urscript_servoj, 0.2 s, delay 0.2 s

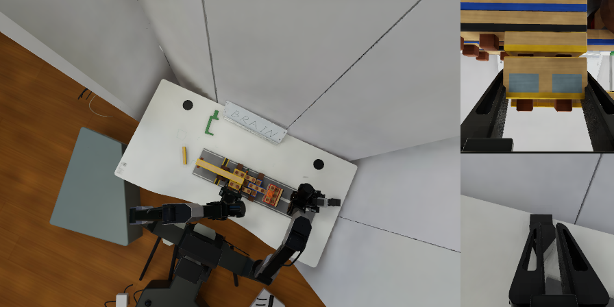R joints -2 130 -58 -39 -65 37, 436 -499 110, 29 -92 -25, -95 -30 0, 18. L joints -62 131 -83 10 45 131, 322 -34 103, 73 0 -68, -1 100 -1, 63. Camera 330 -4 1430, 10 4 -99, 41 -91 0
servoj([-0.0304, 2.2727, -1.0095, -0.6833, -1.1395, 0.6536]) # right
rq_move(208) # right
servoj([-1.0741, 2.2916, -1.4557, 0.1772, 0.7842, 2.2792]) # left
rq_move(89) # left

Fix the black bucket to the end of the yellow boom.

rq_move(209) # right
servoj([-1.0726, 2.3174, -1.4411, 0.1960, 0.7611, 2.2774]) # left
rq_move(198) # left
